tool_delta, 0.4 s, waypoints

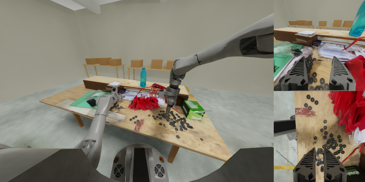R 257 463 489, 0 100 0, 33 0 94, 35. L -203 462 752, 0 45 89, 100 0 0, 119. Base. Camera 585, 0 46 89, 100 0 0

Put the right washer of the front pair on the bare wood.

R500500500500500499499 L499500500500500500500 B519499507
